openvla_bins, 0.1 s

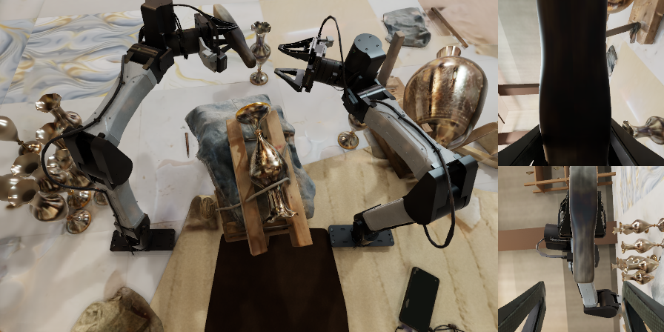R 81 -259 651, -95 -28 10, -7 53 85, 63. L -45 -341 695, 91 -29 30, -10 54 84, 43. Camera 886, -1 -47 -88

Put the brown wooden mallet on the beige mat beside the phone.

128 128 127 128 128 128 167 128 128 128 128 128 127 0
